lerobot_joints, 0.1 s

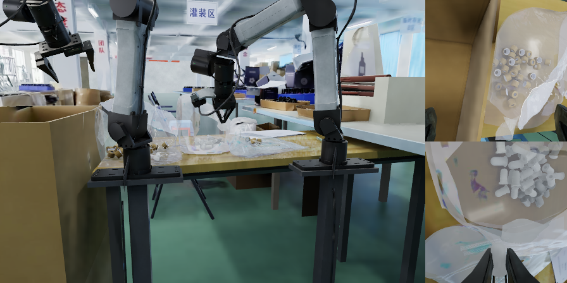R joints 56 96 71 -52 24 -33, 248 -1 113, 44 -6 -89, 89 -4 45, 12. L joints 63 82 88 -88 35 46, 201 430 256, 56 -17 -81, 16 -94 30, 97. Camera -692 178 220, 97 -15 -19, -15 -99 0
{"right_j1.pos": 55.9, "right_j2.pos": 96.2, "right_j3.pos": 70.8, "right_j4.pos": -52.2, "right_j5.pos": 23.6, "right_j6.pos": -33.3, "right_grip.pos": 13, "left_j1.pos": 63.0, "left_j2.pos": 82.3, "left_j3.pos": 87.5, "left_j4.pos": -87.6, "left_j5.pos": 34.9, "left_j6.pos": 45.6, "left_grip.pos": 99}

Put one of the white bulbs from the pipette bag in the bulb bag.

{"right_j1.pos": 61.0, "right_j2.pos": 100.9, "right_j3.pos": 70.7, "right_j4.pos": -45.5, "right_j5.pos": 29.5, "right_j6.pos": -54.7, "right_grip.pos": 9, "left_j1.pos": 63.0, "left_j2.pos": 82.3, "left_j3.pos": 87.5, "left_j4.pos": -87.6, "left_j5.pos": 34.9, "left_j6.pos": 45.6, "left_grip.pos": 100}
